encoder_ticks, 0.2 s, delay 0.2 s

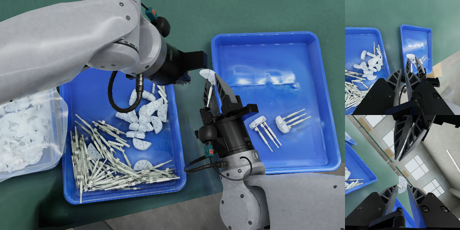R joints -45 -59 -26 -81 24 0 -79, 458 -79 139, 98 20 9, 6 -64 76, 19. L joints 8 -60 13 -88 -154 29 40, 437 -25 176, 10 -42 -90, -10 -91 41, 7. Camera 105 15 887, 36 -2 -93, -5 -100 0
1533,1382,1752,1130,2324,2045,1147,19,2142,1370,2198,1051,296,2381,2509,7

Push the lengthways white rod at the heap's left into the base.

1533,1382,1752,1130,2324,2045,1147,0,2160,1459,2198,925,325,2325,2577,7
